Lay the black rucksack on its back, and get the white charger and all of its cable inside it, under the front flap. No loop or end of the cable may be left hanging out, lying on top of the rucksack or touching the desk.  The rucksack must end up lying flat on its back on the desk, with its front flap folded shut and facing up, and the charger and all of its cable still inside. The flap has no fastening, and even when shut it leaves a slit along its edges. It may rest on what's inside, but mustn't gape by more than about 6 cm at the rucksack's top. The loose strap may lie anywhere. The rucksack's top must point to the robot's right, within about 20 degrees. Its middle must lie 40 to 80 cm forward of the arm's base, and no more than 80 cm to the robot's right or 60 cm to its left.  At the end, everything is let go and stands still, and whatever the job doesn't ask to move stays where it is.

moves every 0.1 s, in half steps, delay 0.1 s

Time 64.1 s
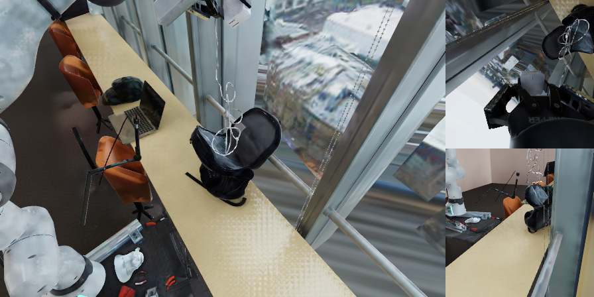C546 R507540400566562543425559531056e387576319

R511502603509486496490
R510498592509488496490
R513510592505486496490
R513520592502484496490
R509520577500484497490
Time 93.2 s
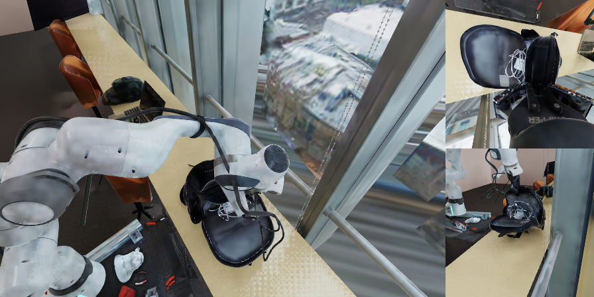C546 R512681370480591537449458576010e413587321

R541564475517498517490
R541574475519498519490
R541580475521498519490
R533570488519498519490
R533582491520498520490
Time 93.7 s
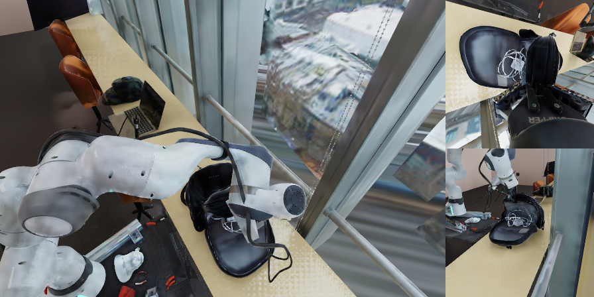C546 R517690362474584547453446570010e422593318

R531590495522498524490
R530596493525498524490
R533604488528498524490
R534600483529496526490
R536592479529496526490
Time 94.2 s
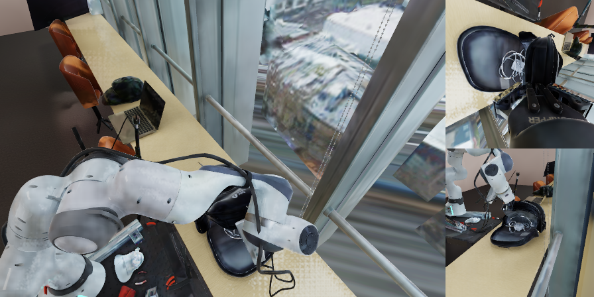C546 R521702356468574558458433562010e433604314

R537586476529496526490
R534590473528494524490
R533594471526494523490
R529594472525494521490
R521582482519494516490
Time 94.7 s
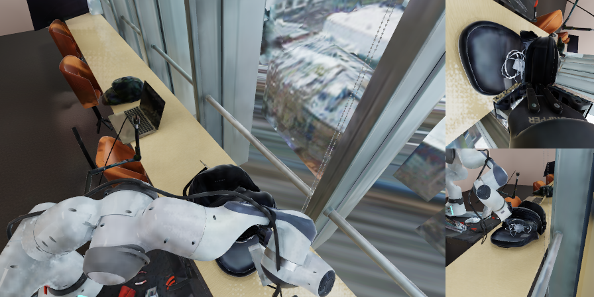C546 R527711349461560570467420550010e445621306

R516578488517494510490
R513572493514492505490
R508566497512492503490
R503558500510492503490
R501554502510494500490
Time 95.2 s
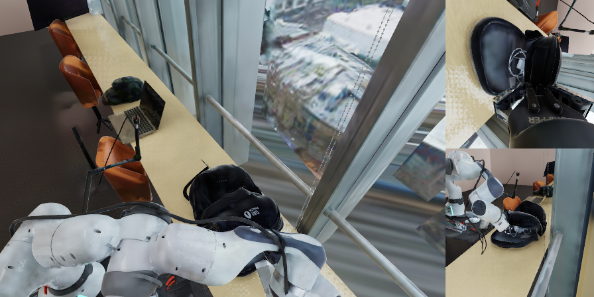C546 R531718345459552575469415543010e450636301

R500552503510494497490
R500552503511494495490
R500554503511494495490
R501558502511494495490
R501560502508494494490
